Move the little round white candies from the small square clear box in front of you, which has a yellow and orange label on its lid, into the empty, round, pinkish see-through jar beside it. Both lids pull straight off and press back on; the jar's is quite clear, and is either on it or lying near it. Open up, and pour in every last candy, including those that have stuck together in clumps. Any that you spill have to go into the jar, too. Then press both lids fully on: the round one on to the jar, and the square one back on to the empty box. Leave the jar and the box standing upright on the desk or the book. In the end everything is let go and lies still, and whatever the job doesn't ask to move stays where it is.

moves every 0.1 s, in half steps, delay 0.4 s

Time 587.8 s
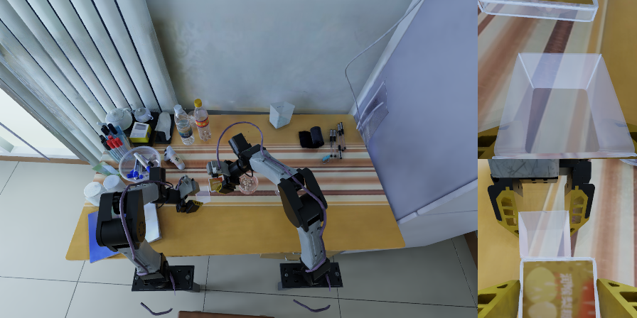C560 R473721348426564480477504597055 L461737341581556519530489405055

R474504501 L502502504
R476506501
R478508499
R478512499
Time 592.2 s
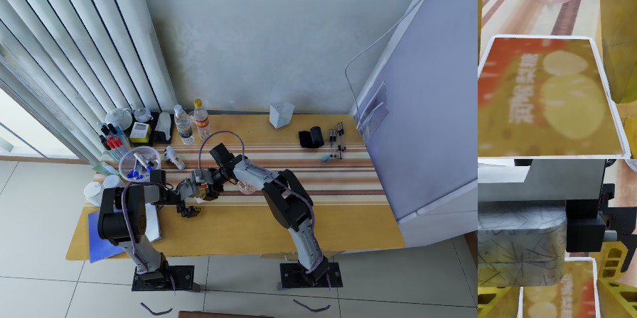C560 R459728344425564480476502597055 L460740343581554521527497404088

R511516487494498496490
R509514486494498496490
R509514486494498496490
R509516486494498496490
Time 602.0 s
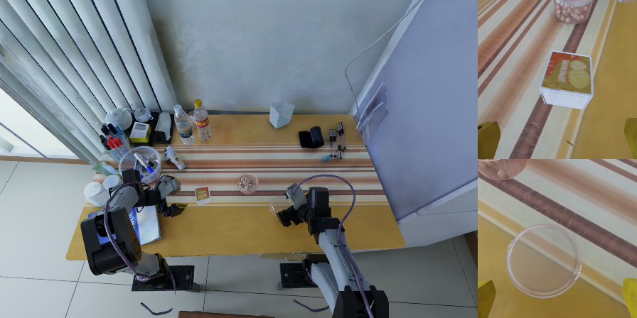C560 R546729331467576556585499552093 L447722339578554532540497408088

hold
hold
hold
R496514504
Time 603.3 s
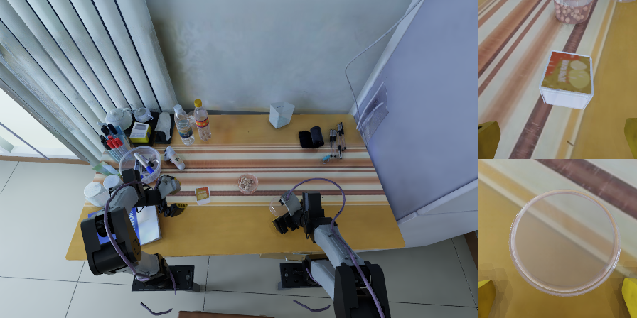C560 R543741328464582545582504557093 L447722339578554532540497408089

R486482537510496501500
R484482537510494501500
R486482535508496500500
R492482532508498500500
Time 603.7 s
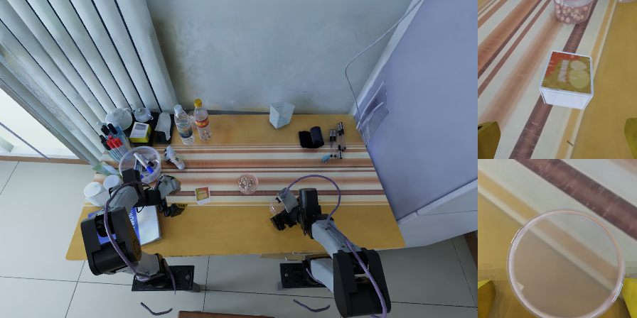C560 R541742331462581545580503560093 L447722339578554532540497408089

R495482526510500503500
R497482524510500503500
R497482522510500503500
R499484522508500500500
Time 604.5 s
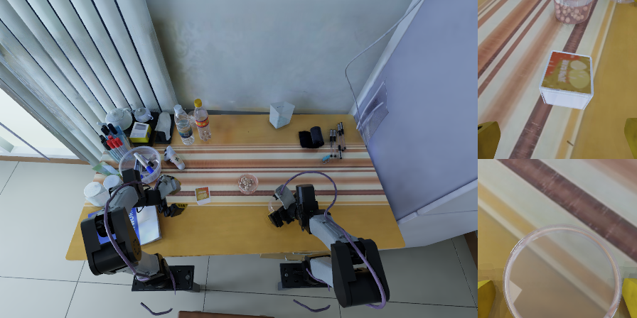C560 R539741334461580545578503563093 L447722339578554532540497408089

hold
hold
R502500500500500500492
R502500500500500500492
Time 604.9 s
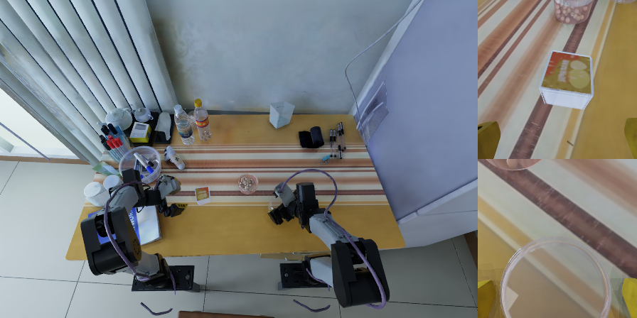C560 R538739336460579547578501563093 L447722339578554532540497408089

R500502500500500500484
R500502500500500500484
R500502500500500500484
R500502498500502500492
R500500498500500500492
R502466496500502500492
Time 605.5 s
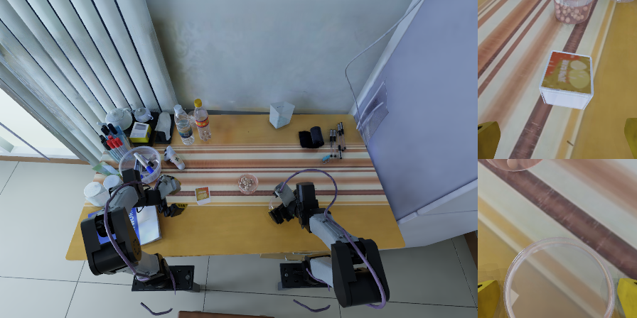C560 R538739336460578548577501563086 L447722339578554532540497408089

R506432496
R506400494
R509392490
R499420482488500499490
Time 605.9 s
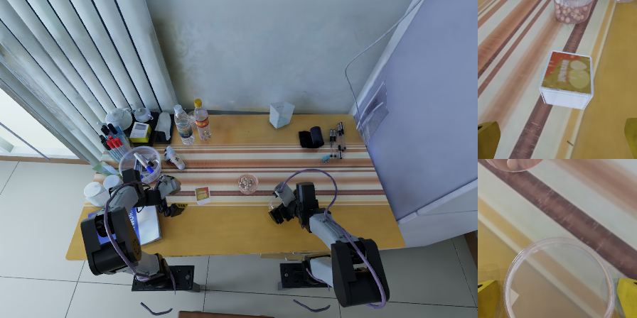C560 R538739336460579547577501563086 L447722339578554532540497408089

R487450479482500497490
R462486492480500497490
R443506509482502497490
R455516514486506497490
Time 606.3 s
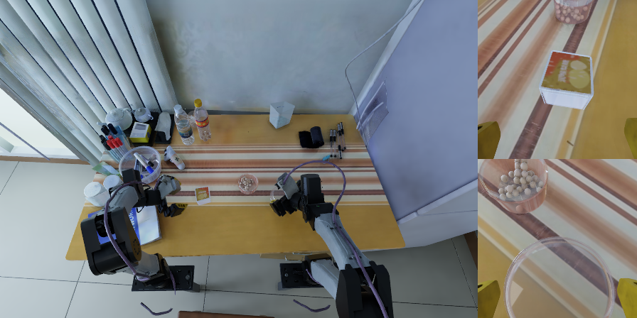C560 R539719340460574554578496563086 L447722339578554532540497408089

R456512530492510498490
R451500545502512498490
R451492549506510498490
R449492551506510500490
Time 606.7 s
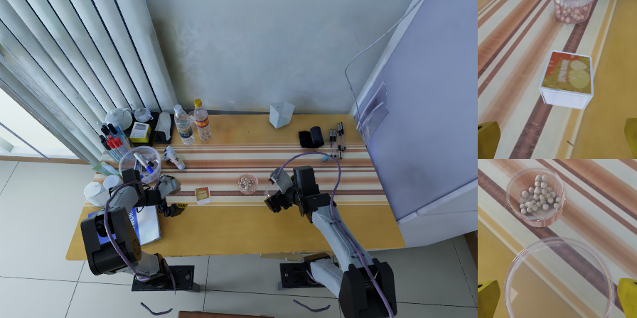C560 R530718340458579545574502567086 L447722339578554532540497408089

R455492552506512500490
R453494552506510500490
R468494536506510500490
R474494531506510500490
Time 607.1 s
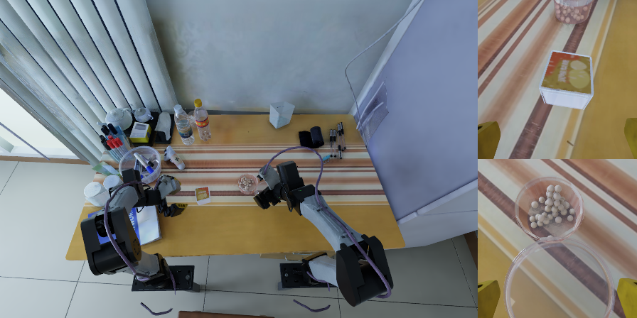C560 R522720345459580544575502566086 L447722339578554532540497408089

R478492529506508500490
R476494531504508498490
R479494527504506498490
R483494521504506498490
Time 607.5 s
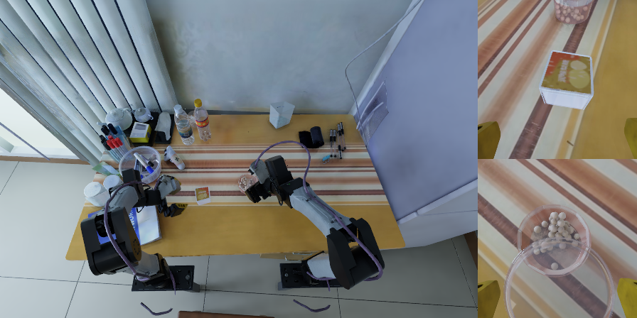C560 R515720350459580545576502565086 L447722339578554532540497408089

R485496519504506498490
R487496519504506498490
R485496519504506500490
R487496517504506500490
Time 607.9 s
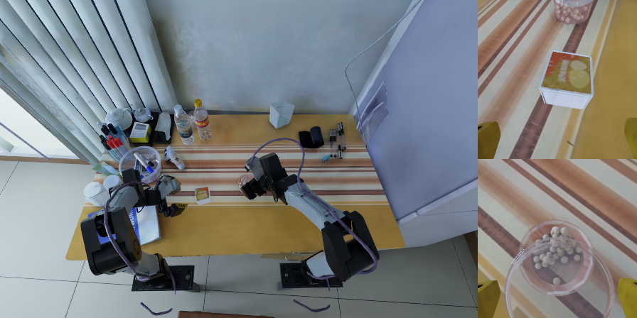C560 R511720353460579545576502565086 L447722339578554532540497408089

R491494516504506500490
R495494512504506498490
R497494510504506498490
R499494510504504498490
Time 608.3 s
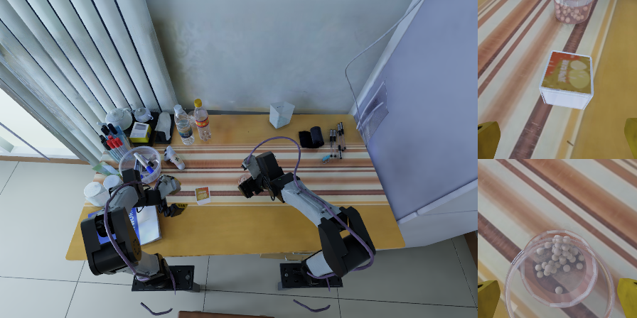C560 R509721354460579546577502564086 L447722339578554532540497408089

R499494510
R499494510
R500496508
R500498504
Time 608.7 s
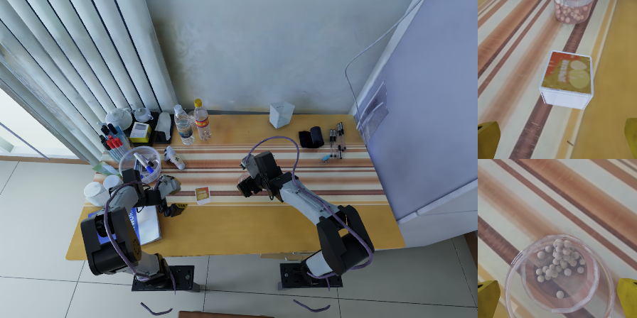C560 R508721355460579546577502564086 L447722339578554532540497408089

hold
hold
hold
R498510500508500506490
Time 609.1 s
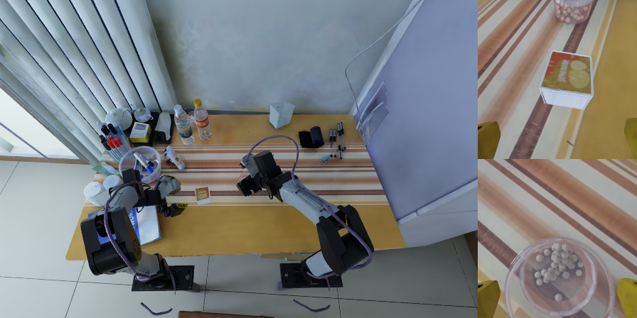C560 R508720356461579548578501563086 L447722339578554532540497408089

R496522500515500513490
R498534496511500513490
R502536494508500508490
R496524502508500506490
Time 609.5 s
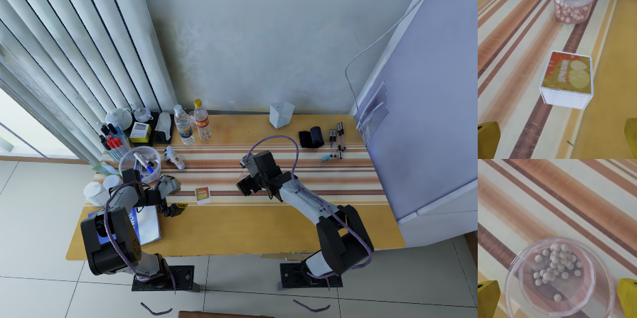C560 R508720356461578549578500563086 L447722339578554532540497408089

R496526502506500506490
R500536498496500500490
R500538496492498496490
R500534496486498491490
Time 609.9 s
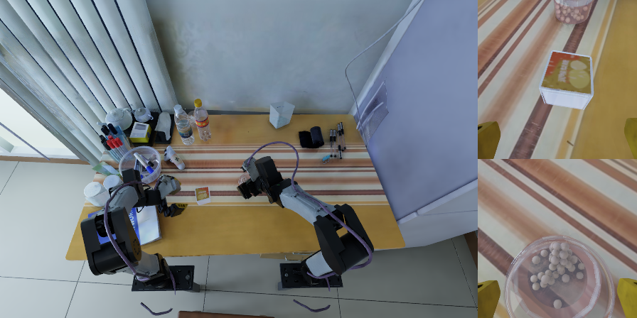C560 R508724357458574553578500562086 L447722339578554532540497408089

R498530498487498489490
R502532492485498489490
R507536484486498491490
R511536477486498491490
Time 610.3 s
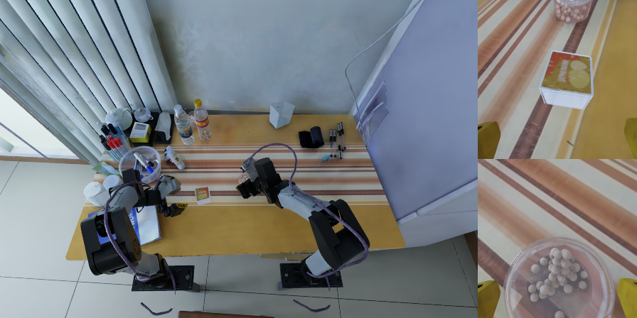C560 R507728358458574553579500562086 L447722339578554532540497408089

R513536475486498491490
R513536477486498491490
R513536475486498491490
R513536477486498491490
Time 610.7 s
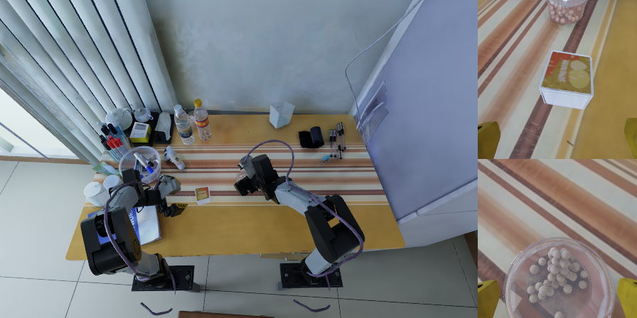C560 R505728360458574552578500562086 L447722339578554532540497408089

R513536477486498491490
R513534477488500491490
R513532477488500491490
R513530477488500493490
R513530477488500493490
R513528479488500493490
R511526479490500493490
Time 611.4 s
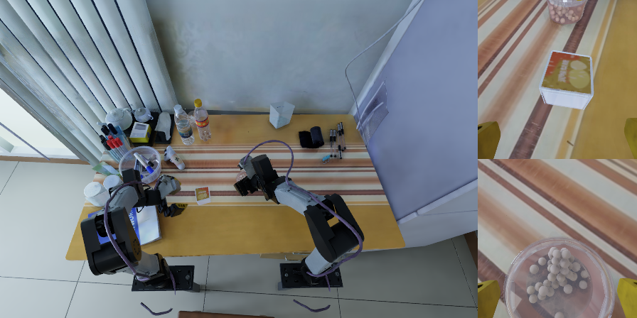C560 R505728360458575552578500562086 L447722339578554532540497408089

R511514479490500493490
R511502479490500493490
R511502479490500493490
R511502479490500493490
R509500484492500496490
R509500486494500496490
R509500486494500496490
R509500486494500496490
R509500488
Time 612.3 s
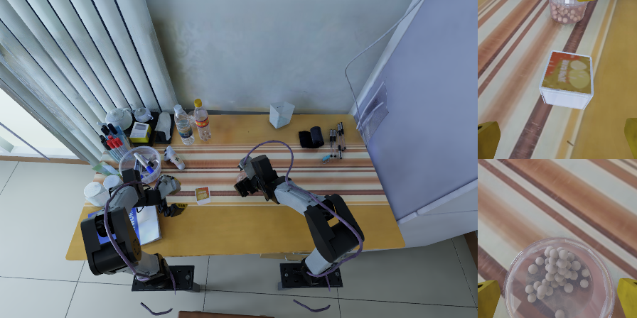C560 R506729359459576550578501562086 L447722339578554532540497408089

R504498492
hold
hold
hold
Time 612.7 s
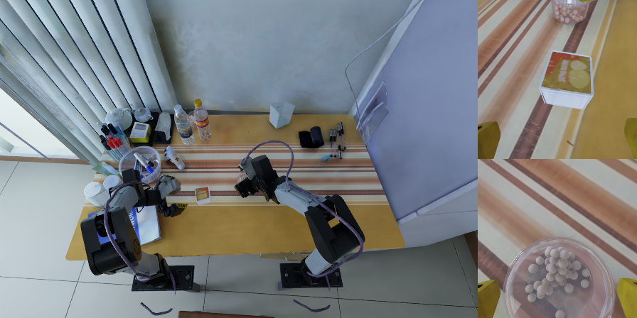C560 R506729358460578549578501562086 L447722339578554532540497408089

hold
R500498502
R498498502
R498498502
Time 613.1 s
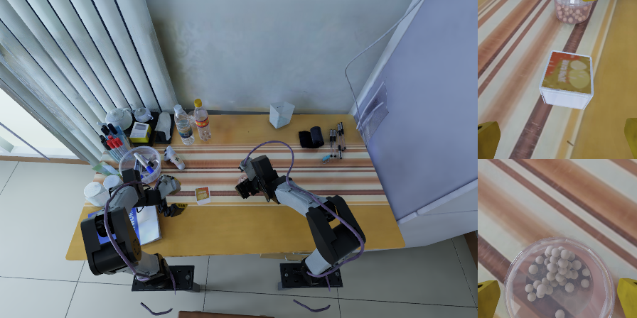C560 R507729357461579548578501562086 L447722339578554532540497408089

R500498502
R500498502
R500498502
R500498502502500502514
R500498502502500502508
R498496504502500502507
R487478523512500507500
R480464537517500511500
R478464539517500511500
R478436537517500511500
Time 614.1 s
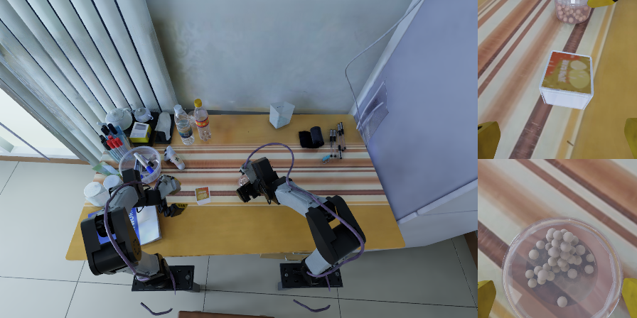C560 R510734352465584541578502562093 L447722339578554532540497408089

R482412535517500511500
R487380525514500507500
R495358510508500504500
R500342502
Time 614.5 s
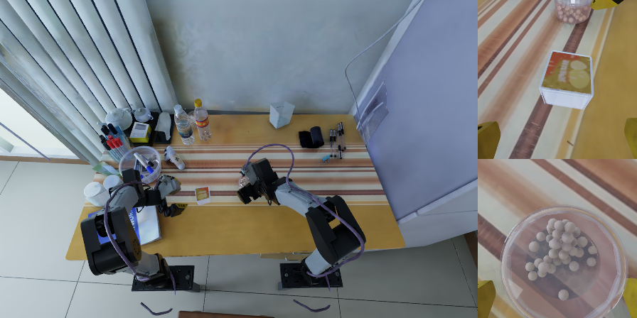C560 R509732354464583543578502562093 L447722339578554532540497408089

R506340492
R511400485
R515456479492500496500
R515502475490500495500
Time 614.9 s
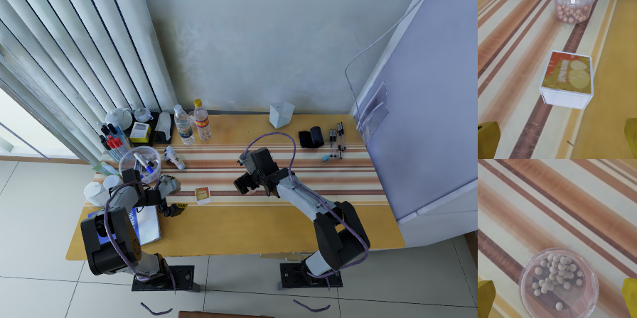C560 R506712359461578549578500563093 L447722339578554532540497408089

R511510481492500496500
R507502490
R504498494
R504496496
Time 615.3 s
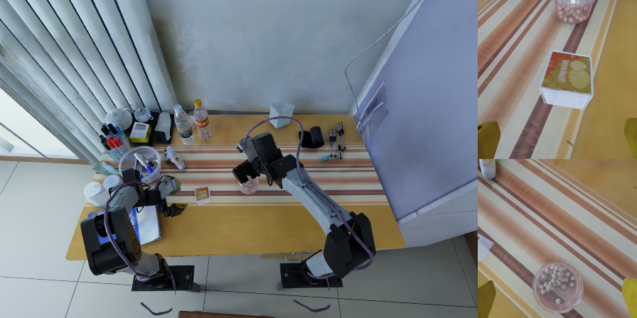C560 R506699358461578548578500563093 L447722339578554532540497408089

R502496496
R502496498
R500496498
hold
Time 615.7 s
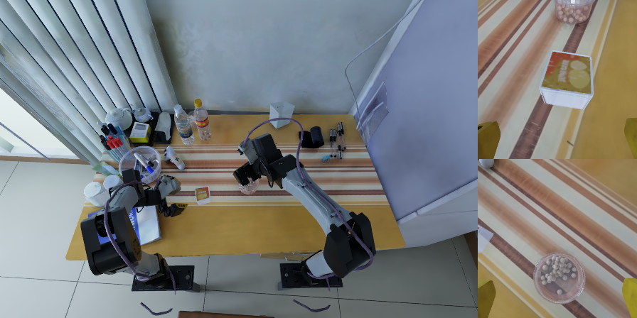C560 R507700357462580547578501563093 L447722339578554532540497408089

hold
hold
hold
hold
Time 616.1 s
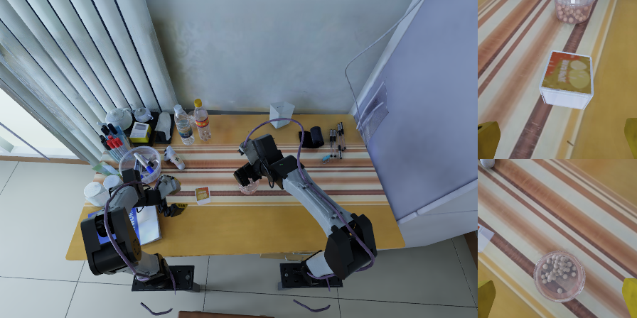C560 R507699357461579547578501563093 L447722339578554532540497408089

hold
hold
hold
hold
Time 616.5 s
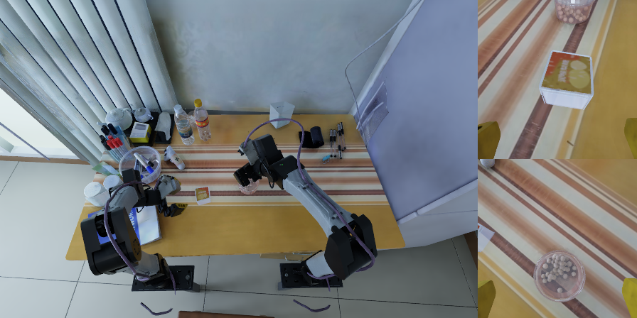C560 R507699357461579547578501563093 L447722339578554532540497408089

hold
hold
hold
hold
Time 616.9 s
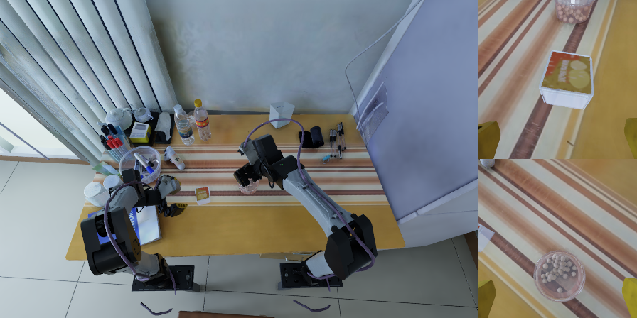C560 R507699357461579547578501563093 L447722339578554532540497408089

hold
hold
hold
hold
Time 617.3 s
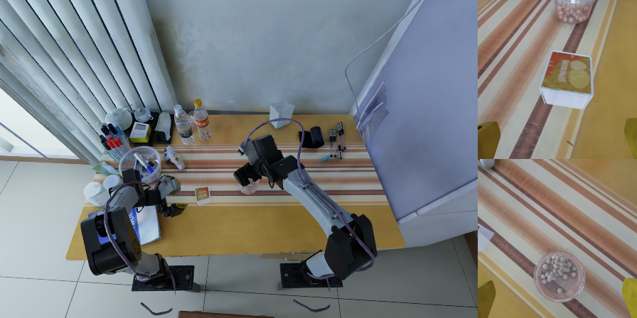C560 R507699357461579547578501563093 L447722339578554532540497408089

done
